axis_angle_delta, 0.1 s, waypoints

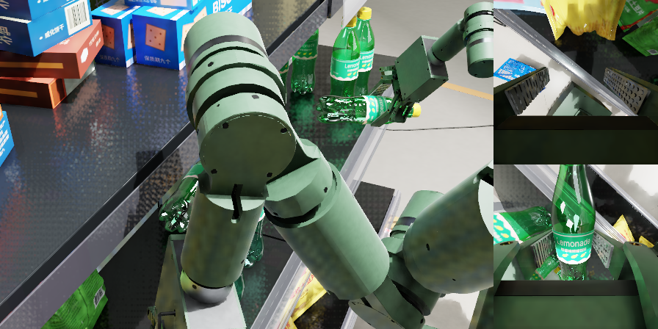R 342 -486 53, 52 -33 -79, -41 71 -57, 58. L 335 422 170, 24 -1 -97, 60 -79 16, 85. Camera 131 705 685, 33 -77 -55, -92 -40 0

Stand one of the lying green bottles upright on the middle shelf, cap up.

right position: -0.6 0.9 0.9; rotation: -0.44 -0.67 0.59 12.6; gripper: 5.2
